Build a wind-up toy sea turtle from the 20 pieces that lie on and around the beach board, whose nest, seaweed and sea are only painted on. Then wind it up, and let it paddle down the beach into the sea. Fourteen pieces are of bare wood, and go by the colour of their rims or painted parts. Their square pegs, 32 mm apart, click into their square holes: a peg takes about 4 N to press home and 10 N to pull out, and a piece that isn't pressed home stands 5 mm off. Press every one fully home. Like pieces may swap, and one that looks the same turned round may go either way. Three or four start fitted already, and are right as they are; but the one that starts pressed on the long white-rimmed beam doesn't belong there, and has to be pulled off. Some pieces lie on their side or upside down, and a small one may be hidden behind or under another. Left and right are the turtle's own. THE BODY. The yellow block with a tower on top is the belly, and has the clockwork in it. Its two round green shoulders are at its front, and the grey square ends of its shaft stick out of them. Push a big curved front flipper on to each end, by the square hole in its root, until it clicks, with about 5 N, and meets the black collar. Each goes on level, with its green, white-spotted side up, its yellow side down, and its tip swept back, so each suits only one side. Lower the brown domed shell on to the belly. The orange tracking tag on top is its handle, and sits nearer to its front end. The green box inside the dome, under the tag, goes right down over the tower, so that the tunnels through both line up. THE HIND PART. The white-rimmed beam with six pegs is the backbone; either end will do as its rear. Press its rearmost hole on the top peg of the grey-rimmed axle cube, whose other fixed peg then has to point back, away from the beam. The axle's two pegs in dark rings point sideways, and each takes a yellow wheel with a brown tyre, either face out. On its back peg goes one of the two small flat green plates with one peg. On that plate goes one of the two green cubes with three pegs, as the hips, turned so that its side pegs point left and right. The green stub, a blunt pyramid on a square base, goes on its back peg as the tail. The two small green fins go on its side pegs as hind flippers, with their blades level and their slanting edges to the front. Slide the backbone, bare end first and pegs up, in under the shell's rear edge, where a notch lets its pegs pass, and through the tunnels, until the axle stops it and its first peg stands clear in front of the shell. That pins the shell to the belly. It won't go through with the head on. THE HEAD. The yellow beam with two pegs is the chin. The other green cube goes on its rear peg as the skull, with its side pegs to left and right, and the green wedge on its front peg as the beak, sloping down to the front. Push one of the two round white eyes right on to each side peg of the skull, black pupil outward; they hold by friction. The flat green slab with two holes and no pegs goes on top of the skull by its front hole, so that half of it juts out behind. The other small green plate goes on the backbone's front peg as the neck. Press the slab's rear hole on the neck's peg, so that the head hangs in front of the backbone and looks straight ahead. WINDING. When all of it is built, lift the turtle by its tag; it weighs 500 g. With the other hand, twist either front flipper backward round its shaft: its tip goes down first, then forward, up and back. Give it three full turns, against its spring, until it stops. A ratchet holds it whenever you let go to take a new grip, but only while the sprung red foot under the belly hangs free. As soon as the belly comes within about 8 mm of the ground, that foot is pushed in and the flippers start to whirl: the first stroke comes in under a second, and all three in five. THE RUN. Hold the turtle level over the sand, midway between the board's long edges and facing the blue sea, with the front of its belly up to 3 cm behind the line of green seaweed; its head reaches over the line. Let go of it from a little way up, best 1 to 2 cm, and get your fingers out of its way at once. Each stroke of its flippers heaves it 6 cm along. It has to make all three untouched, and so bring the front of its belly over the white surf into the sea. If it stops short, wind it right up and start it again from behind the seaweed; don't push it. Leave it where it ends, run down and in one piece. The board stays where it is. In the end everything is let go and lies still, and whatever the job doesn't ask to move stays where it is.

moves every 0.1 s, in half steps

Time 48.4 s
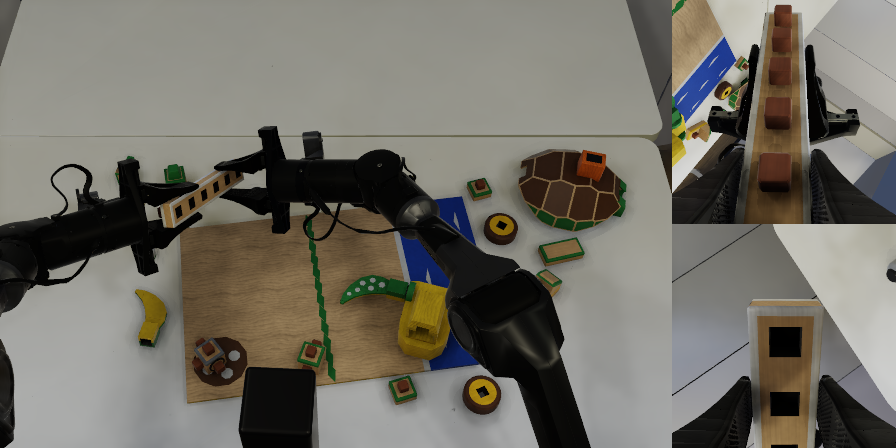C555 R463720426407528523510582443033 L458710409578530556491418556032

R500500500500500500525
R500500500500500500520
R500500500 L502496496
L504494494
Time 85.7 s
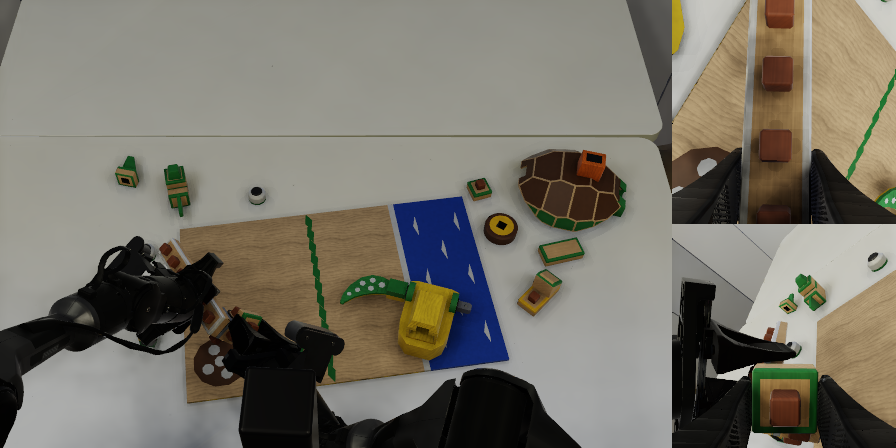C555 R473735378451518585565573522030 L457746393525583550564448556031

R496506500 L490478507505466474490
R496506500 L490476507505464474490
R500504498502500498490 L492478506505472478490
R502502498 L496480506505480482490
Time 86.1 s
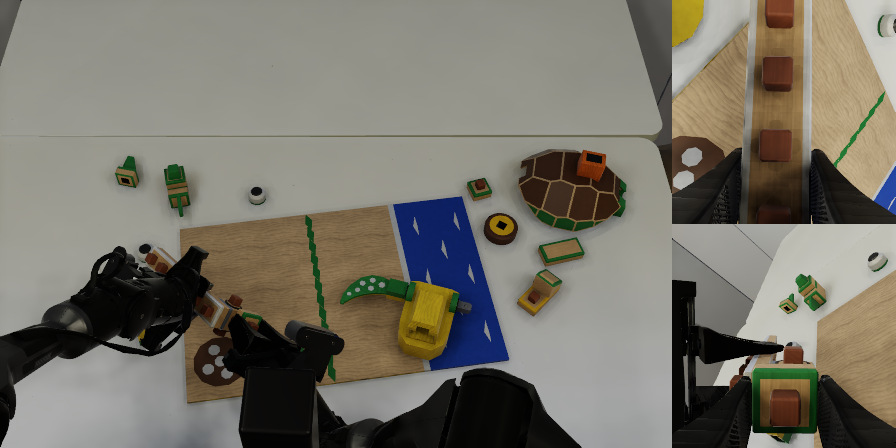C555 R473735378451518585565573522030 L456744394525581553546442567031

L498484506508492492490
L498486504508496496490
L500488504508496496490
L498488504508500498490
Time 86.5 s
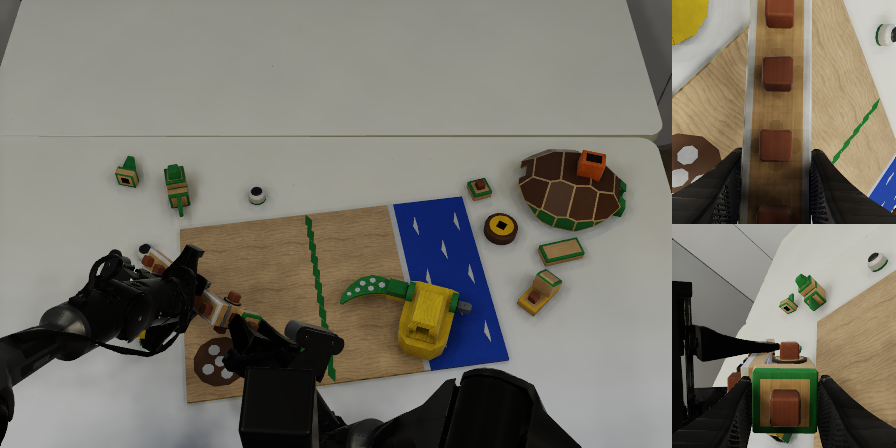C555 R473735378451518585565572522030 L455744394525580554541440569031

L500488504506500498490
L502488504
L504488504
L502488504
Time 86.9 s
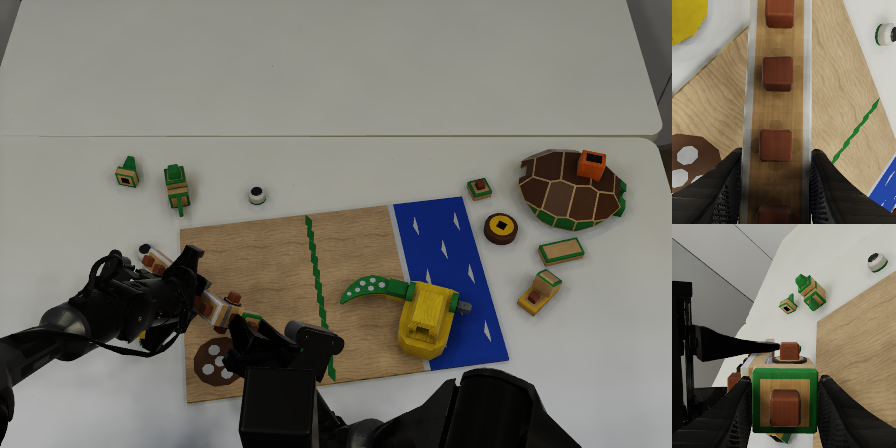C555 R473735378451518585566572522030 L455744394525580554541440569031

L502488504
L502488504
L500488504506504500490
L502488504506504500490
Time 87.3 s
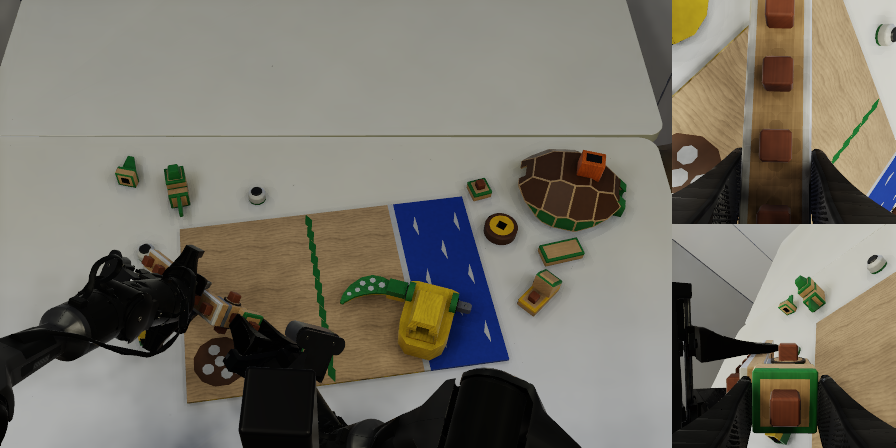C555 R473735379451518585566572522030 L456744394525580554541440569031

L502488504506502500490
L502488504
L500488504
L500488504
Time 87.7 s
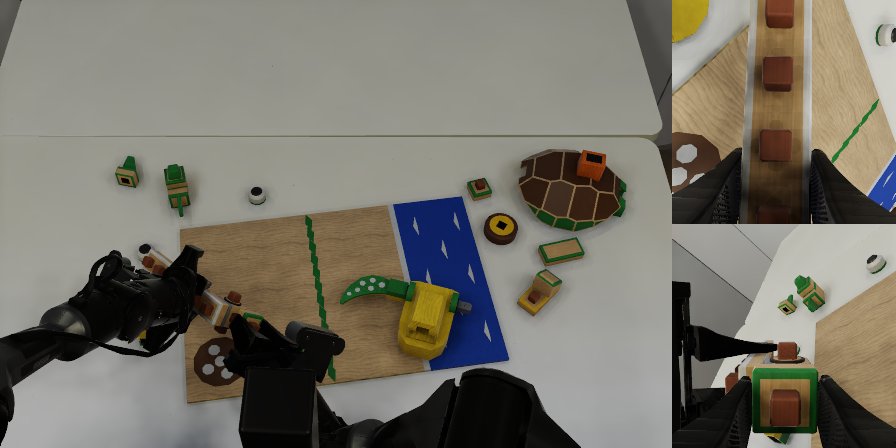C555 R473735379451518585566572522030 L455744394525580554540440569031

L500488504506502500490
L500488504506502500490
L500488504506502502490
L500492504506502502490
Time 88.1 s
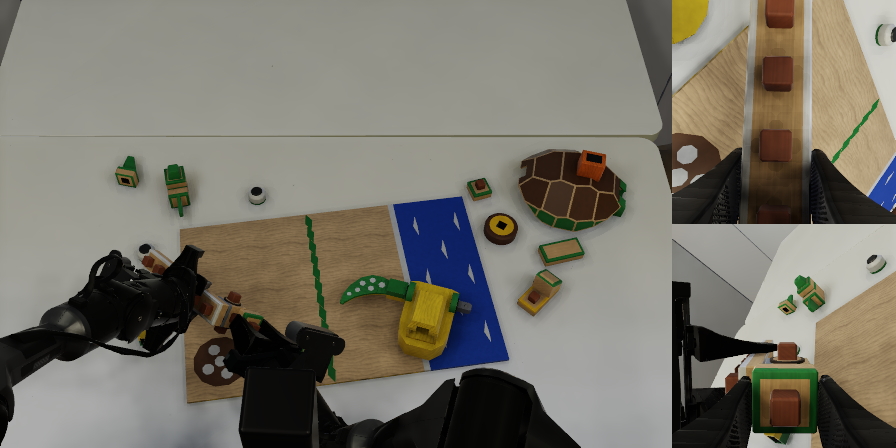C555 R473735379451518585566572522030 L455744394525580555541440569031

L500496502
L502498500
L504496500504504500490
L504496500504504500490
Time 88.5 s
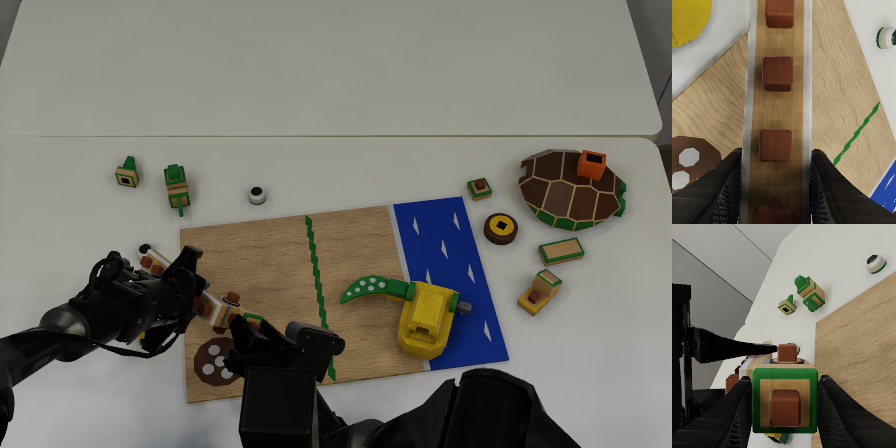C555 R473735379451518585566572522030 L455744394524580555541440569031

L504494502506504500490
L502494502
L502494502
L502494502
L502494502
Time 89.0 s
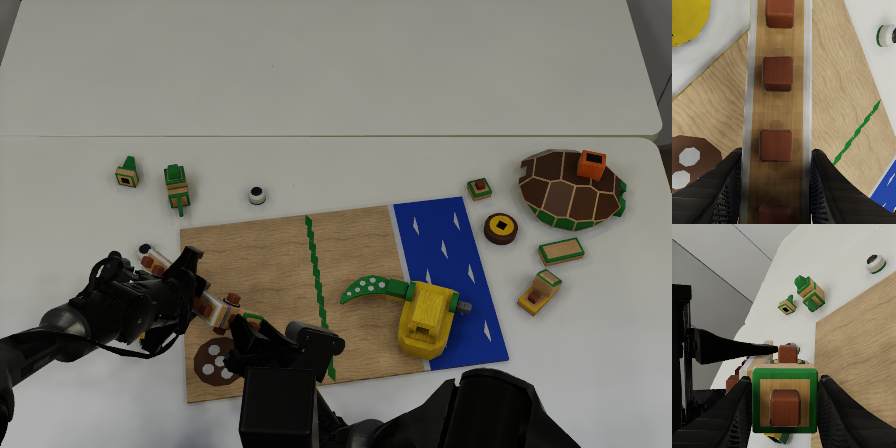C555 R473735379451518585566572522030 L455744394525580555541440569031

L502494502
L502494502
L502494502
L502494502
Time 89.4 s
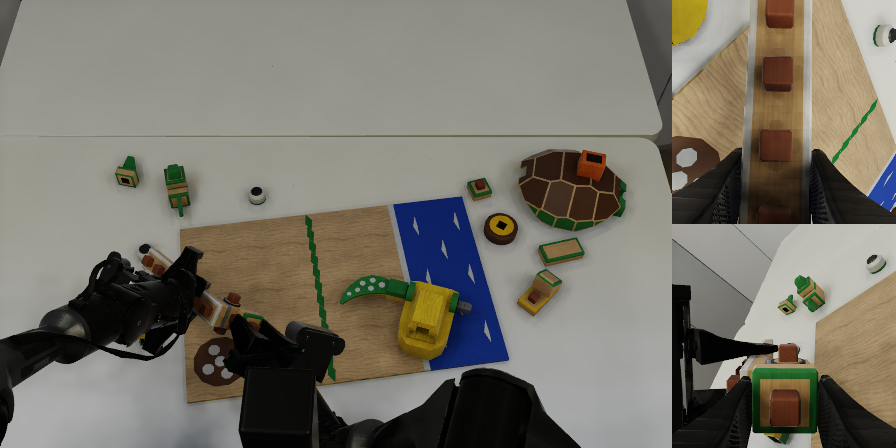C555 R473735379451518585566572522030 L455744394525579556541439568031

L502496500
L502496500
L502496500
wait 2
L500496500
hold
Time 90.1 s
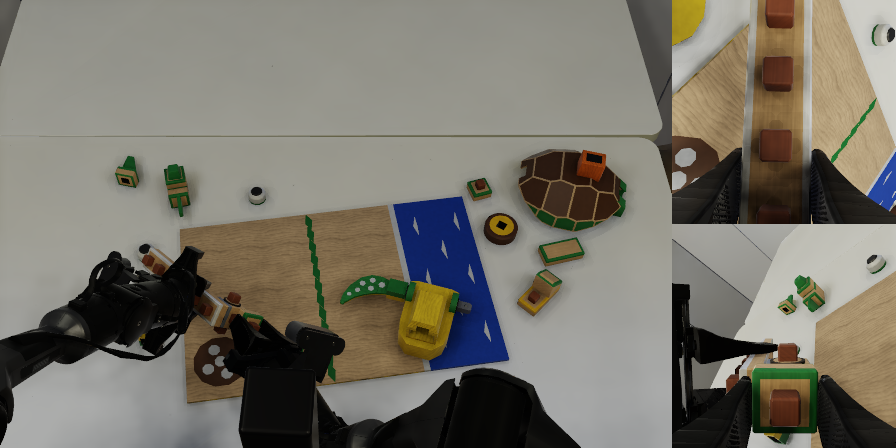C555 R473735379451518585566572522030 L455744394525579556541439568031

hold
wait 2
R496502496504508496490
R494506492508518492490
R491506490508524492490
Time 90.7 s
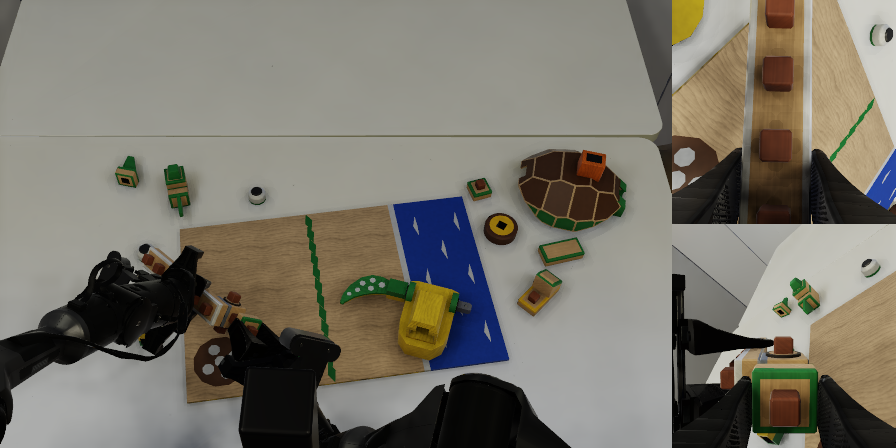C555 R472737377456518588570569521030 L455744394525579556541439567031

R494504492506526492490
R492504502502518494490
R491506513500510496490
R491504517
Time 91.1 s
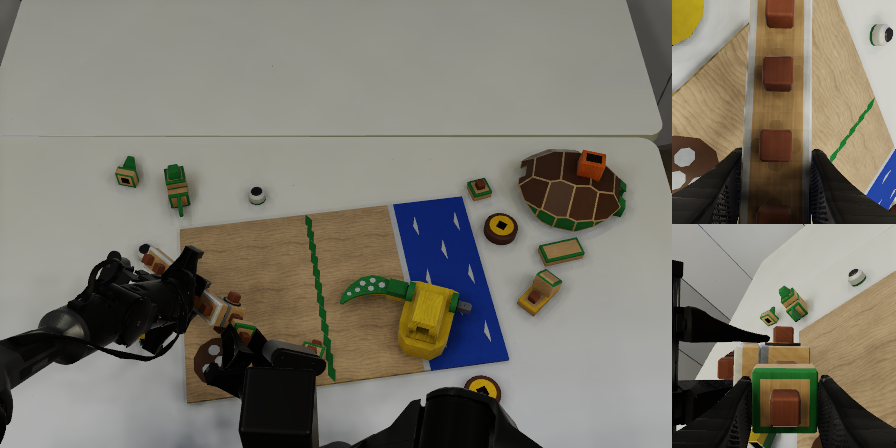C555 R470738377464517592574565517030 L455744394525579556541439567031

R493502514
R497502512
R497502512
R497500512
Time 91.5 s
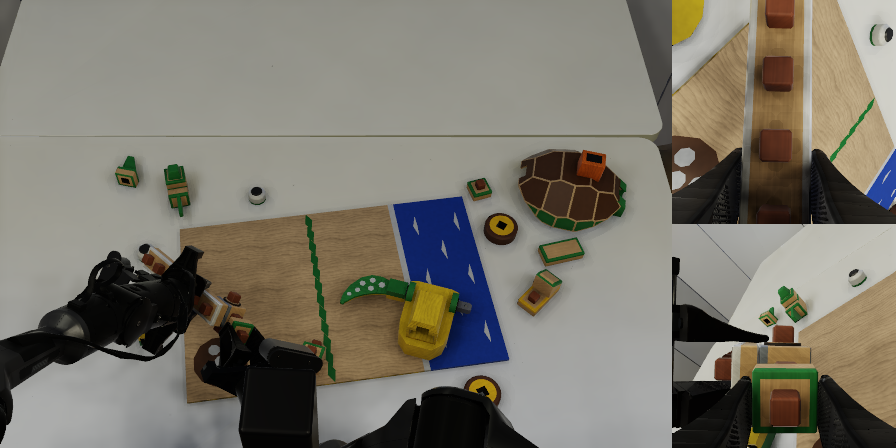C555 R470739378464517592574565517030 L455744394525579556541439567031

R497500510
R497500510
R497500510
R505498514496500504490
R513494519496500506490
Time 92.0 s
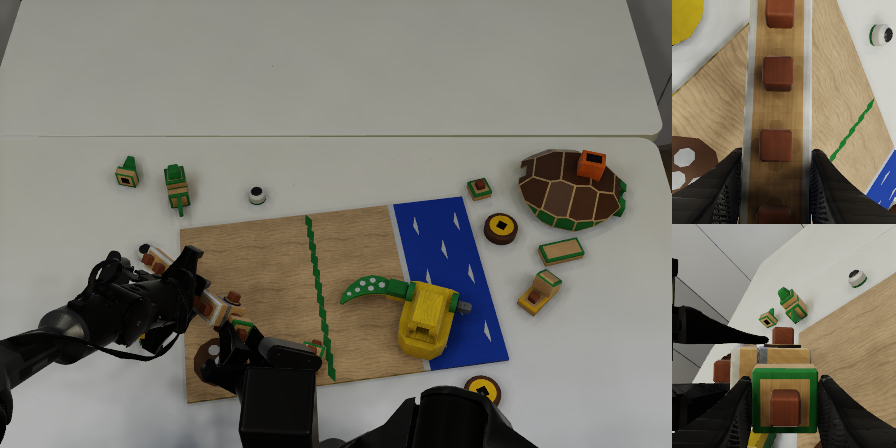C555 R470739378464517592574565517030 L455744394525579556541438567031

R517494523496500504490
R522496527
R515498523494494506490
R511502521492484508490
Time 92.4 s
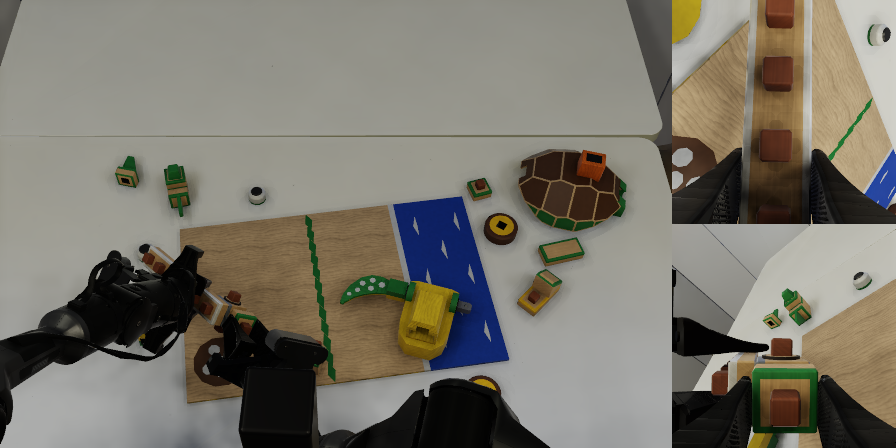C555 R471738380460517590572566520030 L456743394526578557541438567031

R507506516491478511490
R505506512491478511490
R500504506492488506490
R498504500494496504490
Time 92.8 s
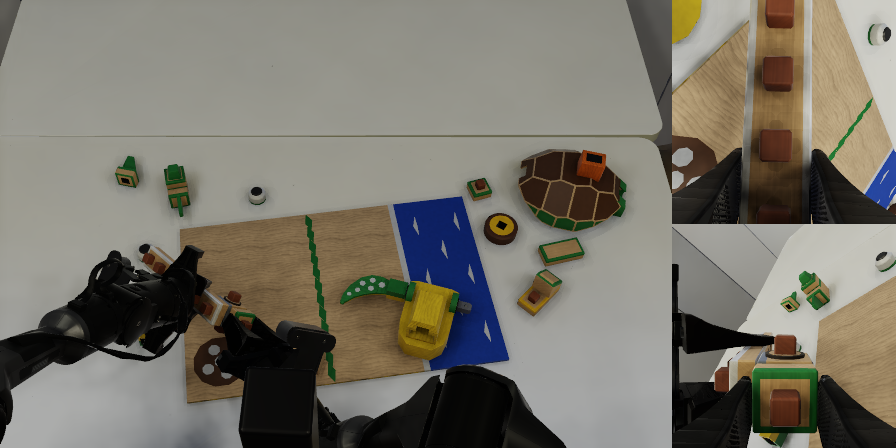C555 R470738381450517585567570526030 L456743394526578557541438567031

R496502496
R494502494498502502490
R494502496
hold
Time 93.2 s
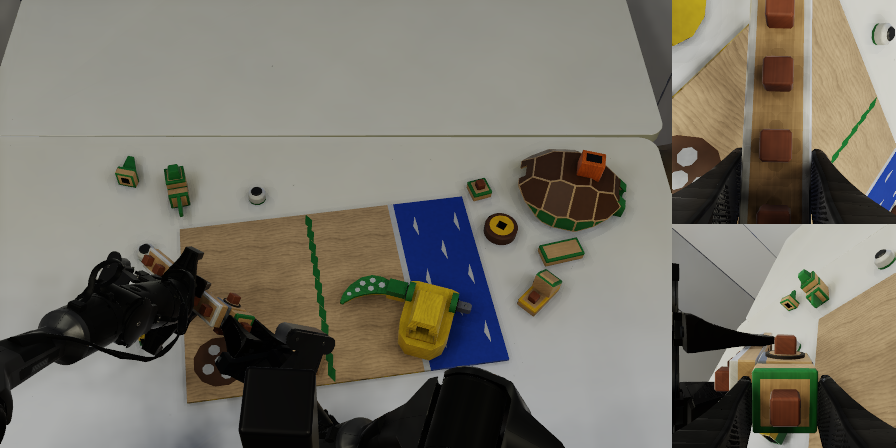C555 R470738380450517585567570525030 L455744394525579556542439567031

hold
L502498504
R498498502 L502498504
R500500500498500500490
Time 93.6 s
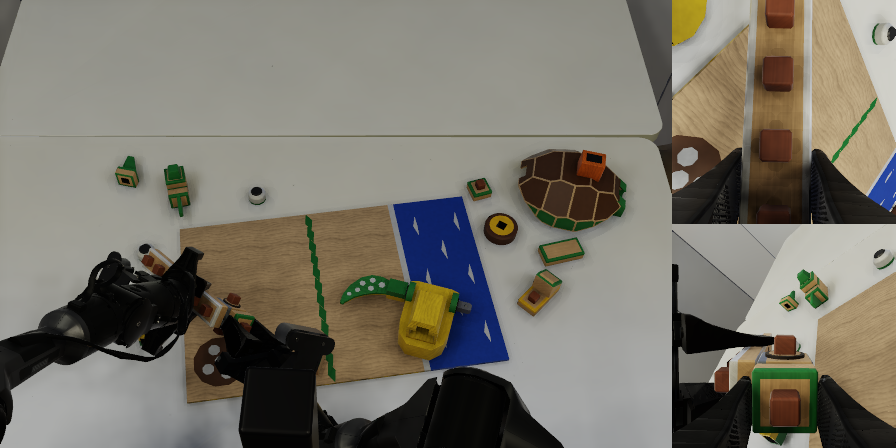C555 R470738380450517585567570525030 L455744393525579556542439567031

L500498504
L502498504
L502498504
L500498504
L502498502
L502498504
L500498504
L502498504
L502498504
L502498504
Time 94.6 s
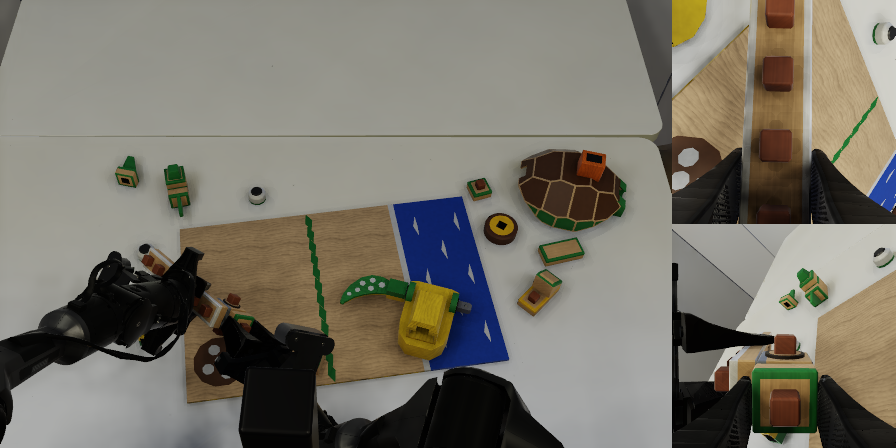C555 R470739380450517585567570525030 L455744393525579556542439567031

L502498504
L502498504
L502496504
R499508510498502500490 L508496498500502498490
R497516518496504498490 L513496489
R495518522496506498490 L519496487500504498490
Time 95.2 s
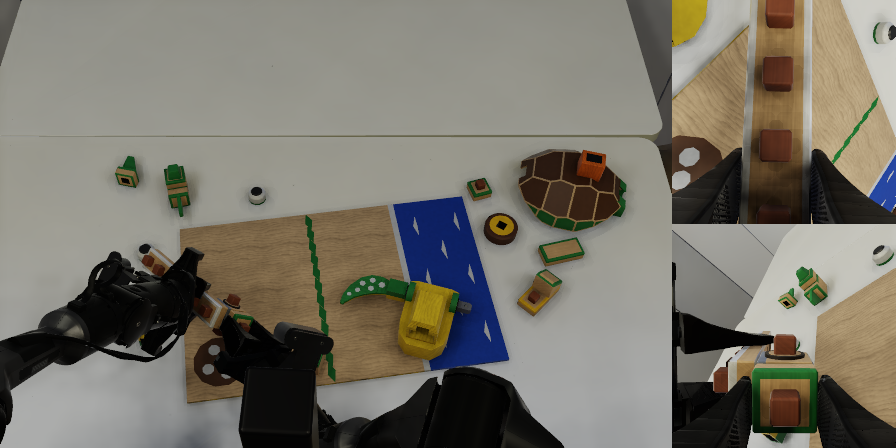C555 R469739380450518585567571524030 L455744393525579556542439567031

R495522526496506498490 L525496483498506498490
R497516518502506500490 L523496485498506498490
R497510514506508502490 L523496485498506498490
R501510514500502500490 L525496485498506498490
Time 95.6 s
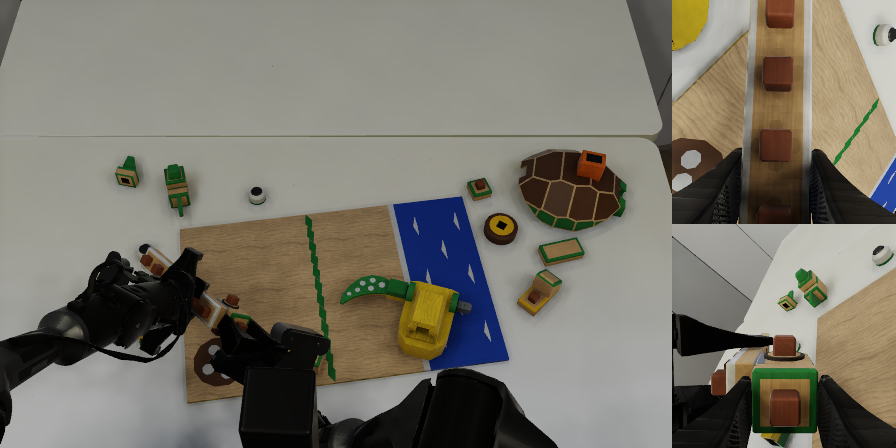C555 R469739381452517586566571523030 L455744393524579556543440567031

R503510516492496496490 L525496485498506496490
R507512512496498496490 L520498491498502496490
R508512508500502496490 L516500499500502496490
R506514506504504498490 L514498499
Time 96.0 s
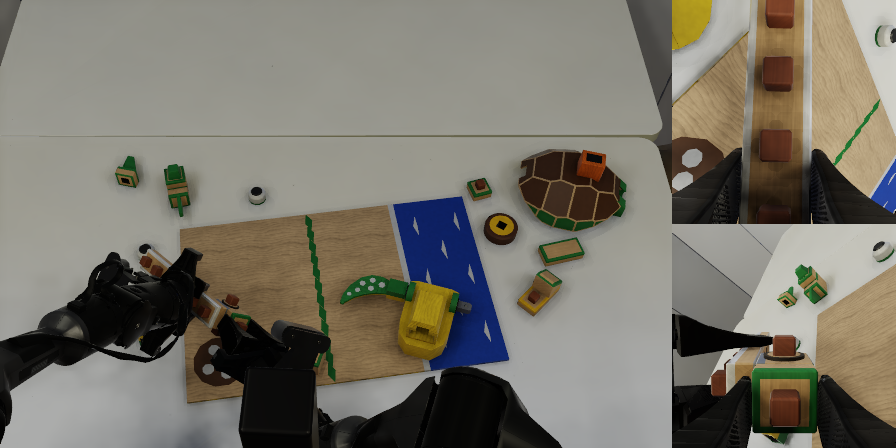C555 R469739381451519585566571523030 L455744393524580556543440568031

R506506506 L512498501502502496490
R506500504504504500490 L508498506
R506496502 L504498508502498496490
R506494500502502502490 L502500508
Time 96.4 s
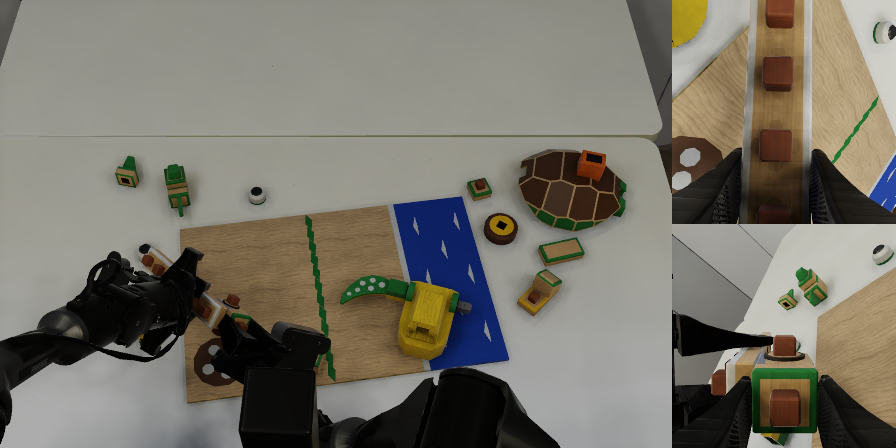C555 R469739381451518585566571523030 L455744393525579556543439567031

R506494500 L502500508
R506494502 L502500508
R504498502 L502498506
R500500502 L502496504500498498490
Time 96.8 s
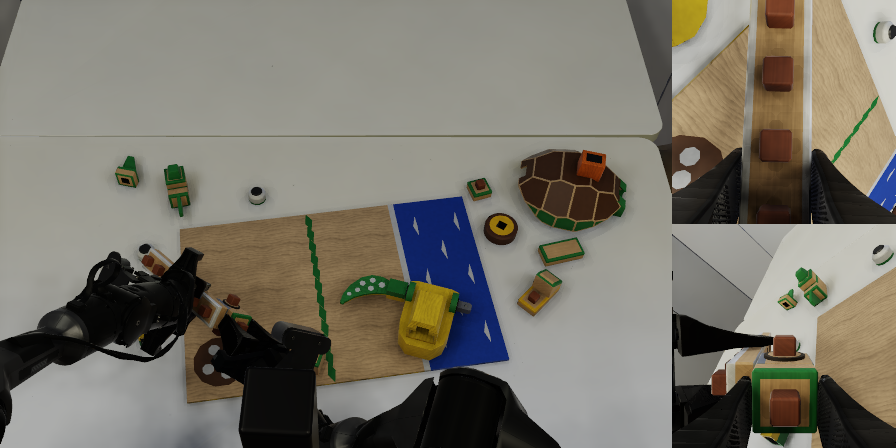C555 R469739381451518585566571523030 L455744393525579555543439567031

L502496504
L502498506
R502500504 L502498506
R502500504 L502498506
R502500504 L502498504
L502496504
L502498506
L502498506
L502498504
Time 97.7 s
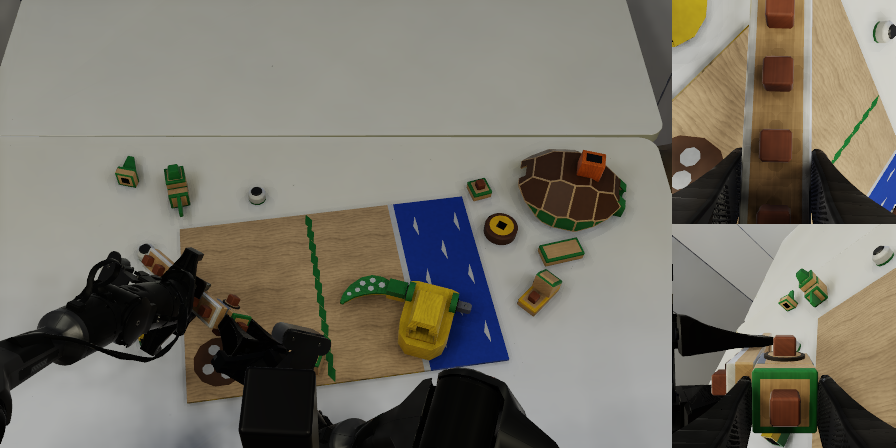C555 R469739381451517586566571523030 L455744393525579555543439567031

L502496506
L502498506
L502498504
L502498504
R500498500500500498525 L502498506
R500498500500500498525 L502498504
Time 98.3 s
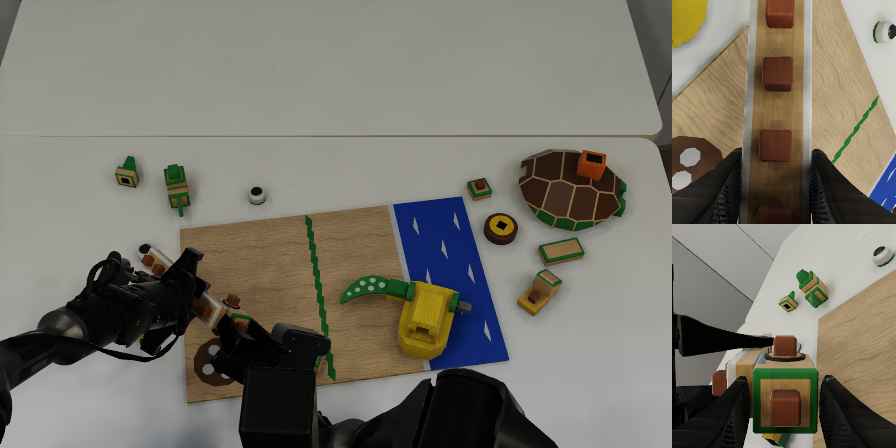C555 R469739381451517586566571523043 L455744393525579555543439567031

R500500500500500498521 L502496504
L502498506
L502498506
L502498504
L502498504
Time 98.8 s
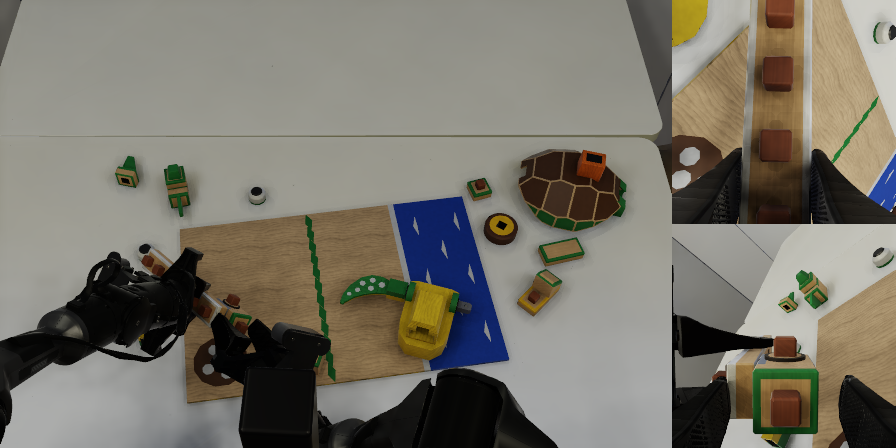C555 R469739381452517586566571523054 L455744393525579555542439567031

R506492494 L502498506
R513484487 L502498506
R519478473 L502498504
R522476463494496498500 L502496504
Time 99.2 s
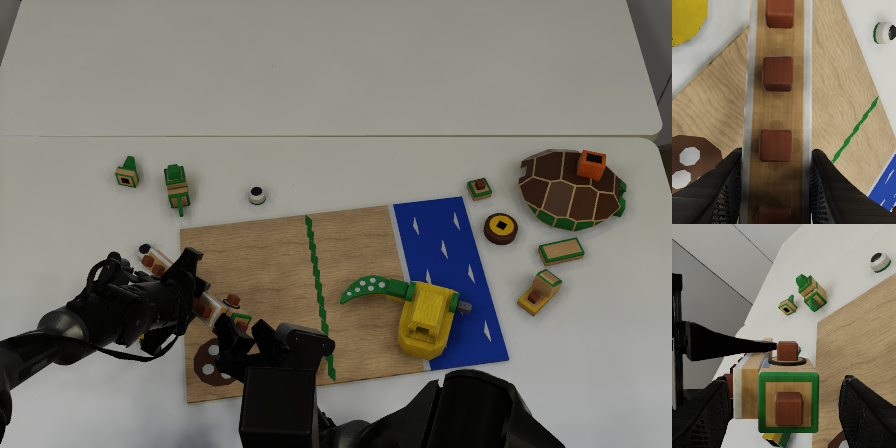C555 R471737379452517586567571523054 L455744393525579555542439567031

R523478473486490499523 L502498506
R525480489478486497523 L502498506
R530492504468482494511 L502498504
R535502514462478492500 L502498504
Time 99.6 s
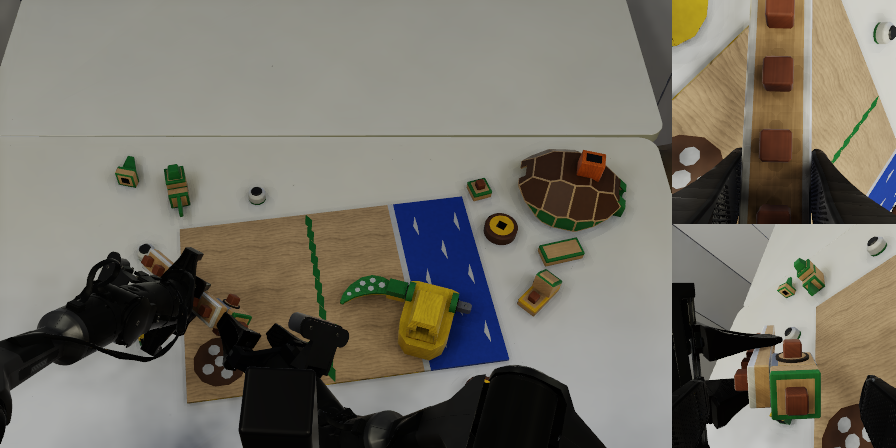C555 R475733377446528580566573518077 L455744393525579555542439567031

R549512511459476486500 L502496506
R560518503459476482500 L502498504
R574522494461480478500 L502498504
R583524487462482474500 L502498506
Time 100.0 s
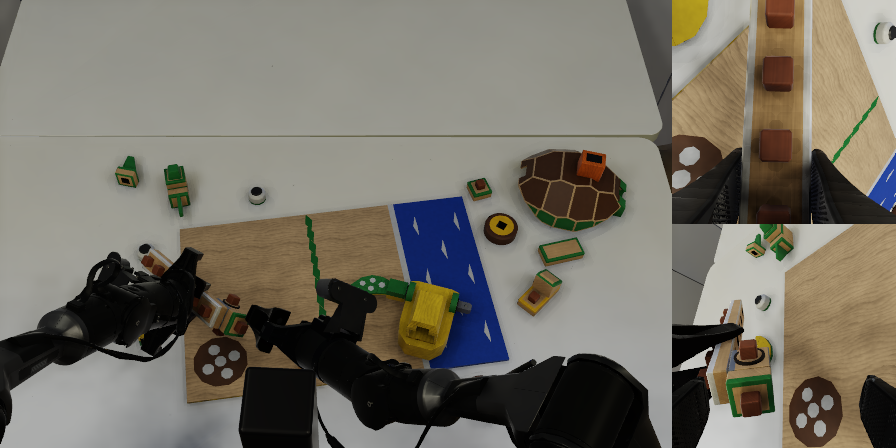C555 R484735379442549565570570510077 L455744393525579555542439567031

R567520486471488480500 L502498504
R571520482475492479500 L502498504
R579520480475494477500 L502498506
R585520479475494477500 L502496506
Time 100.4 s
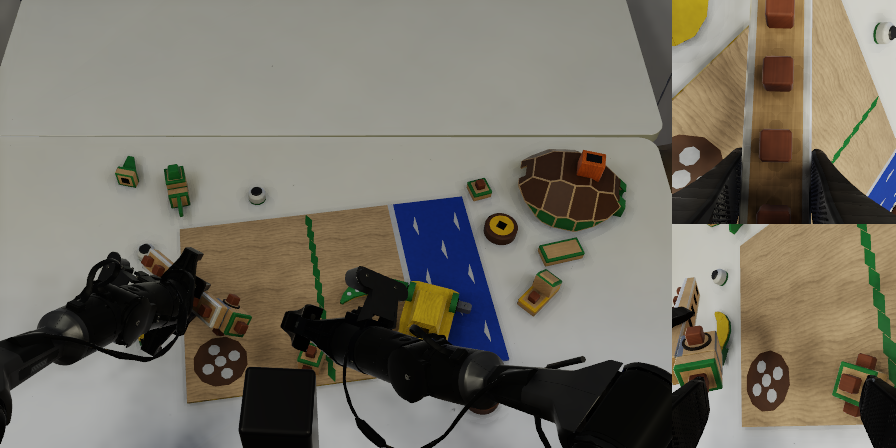C555 R496737377445564554577563503077 L455744393525579555542439567031

R589520475477496475500 L502498504
R591520473478498473500 L502498504
R595520473478500473500 L502496506
R573518478483502481500 L502498506
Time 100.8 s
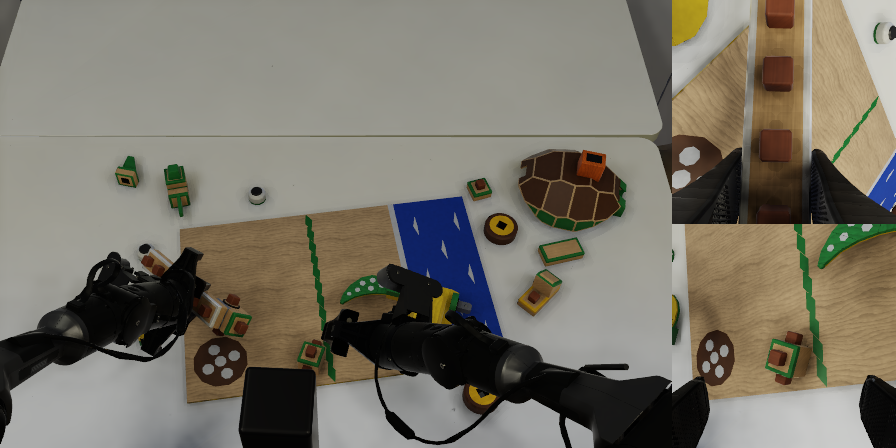C555 R509739374453576545585553498077 L455744393525579555542439567031

R573516476483504481500 L502498504
R579516474483504479500 L502498504
R590516469481506475500 L502498506
R571514474485504481500 L502496506
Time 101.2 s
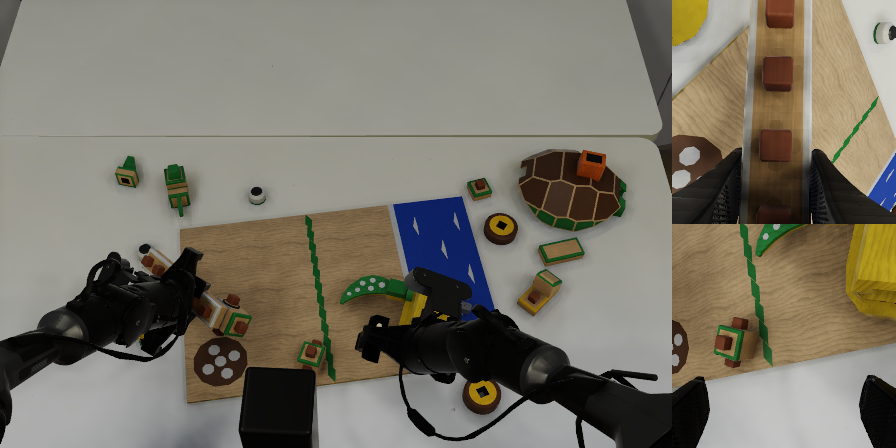C555 R520741371462584539590544492077 L455744393525579555542439567031

R573516472483506479500 L502496504
R580518469483510477500 L502498504
R586520465481512475500 L502498506
R588530463478514469500 L502498506
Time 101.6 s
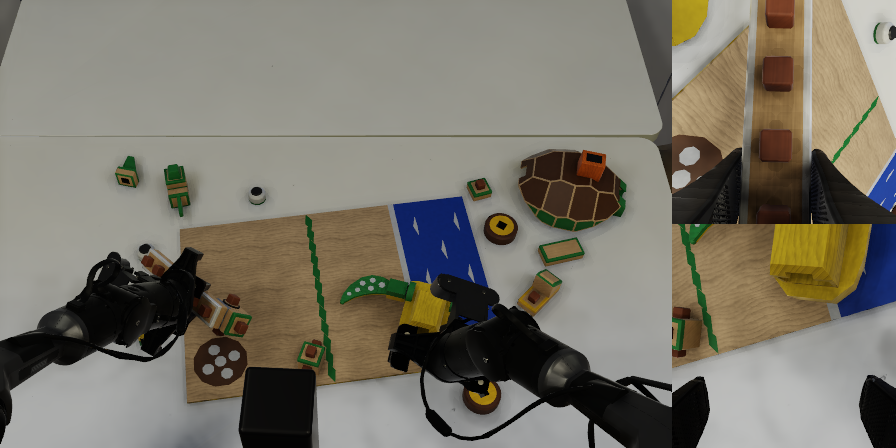C555 R531743367474591533593532485077 L455744393525579555542439567031

R588540463476518463500 L502496506
R567532472482514471500 L502496506
R565528476486516471500 L502498504
R563526480488516469500 L502498504
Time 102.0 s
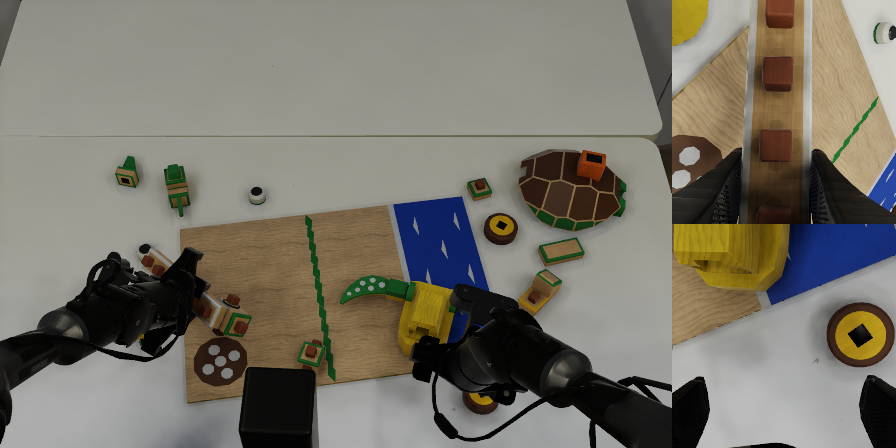C555 R541746364490596527596516476077 L455744393525579555542439567031

R563526480488518469500 L502498506
R553526487491516474500 L502496506
R544526494495512480500 L502496504
R536526498497510484500 L502498504
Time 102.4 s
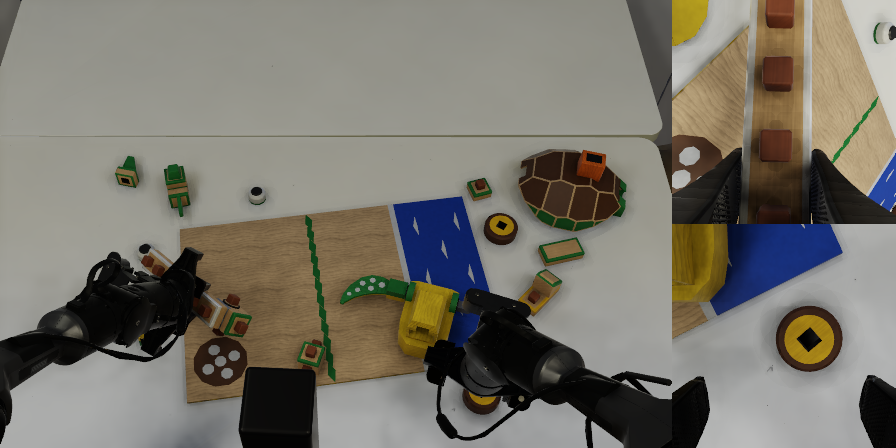C555 R548749363504597525595504469077 L455744393525579555542439567031

R530524498497508488500 L502498504
R522518499500506492500 L502498506
R518518499500506494500 L502498506
R516520499498504496500 L502496506
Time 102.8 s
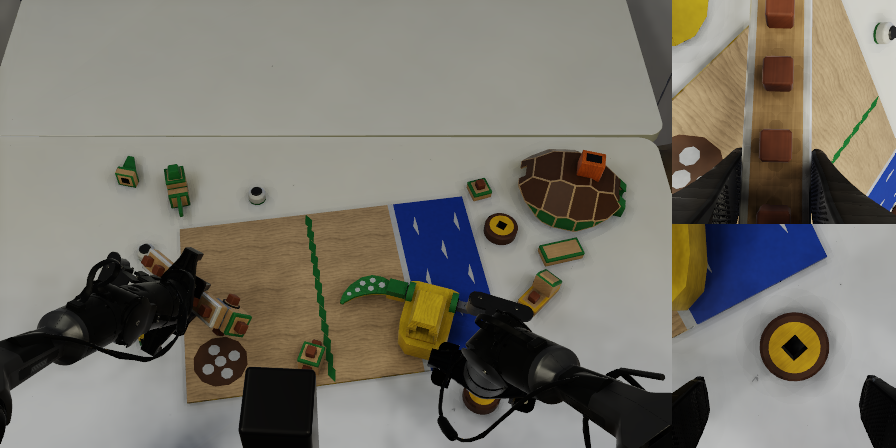C555 R550752364507597525594501467077 L455744393525579555542439567031

R516520499498504496500 L502498504
R514516497 L502498504
R512512495 L502496506
R512508495 L502498504
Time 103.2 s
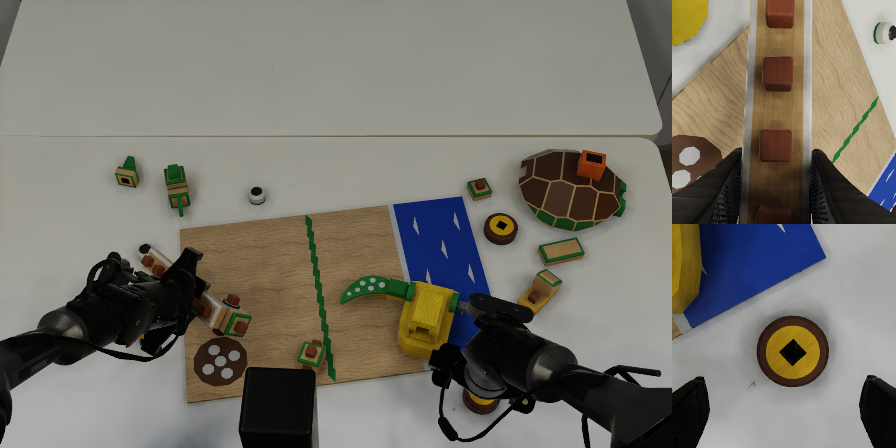C555 R550753364508597525594501467077 L455744393525579555542439567031

R512508495 L502498504
R510504493 L502498506
R508500496 L502498506
R510502495 L502496506
R510502495 L502496506
R508502496 L502498504
R508502496 L502498504
R508502496 L502498506
R508502496 L502498506
R508502496 L502498504
R508502496 L502498504
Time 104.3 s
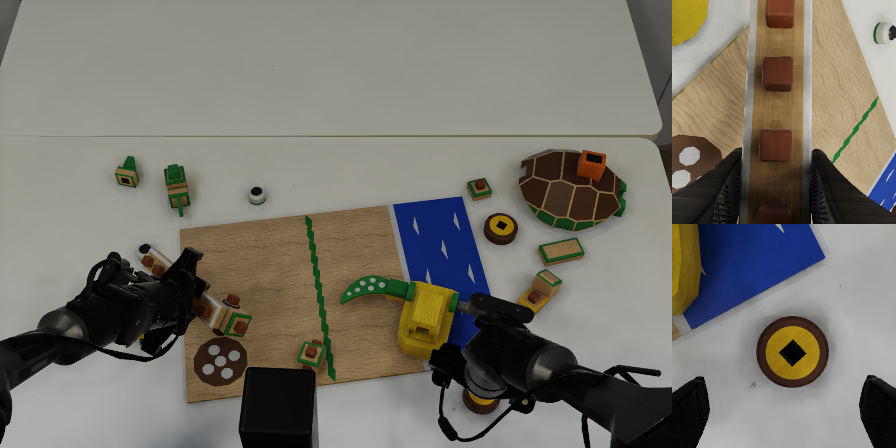C555 R550753364508597525594501466077 L455744393525579555542439567031

R506502496 L502498504
R506502496 L502498504
R504502496 L502496506
R504502496 L502498504
R504502496 L502498504
R504502496 L502498504
R504502496 L502498504
R504502496 L502498504
R504502498 L502498504
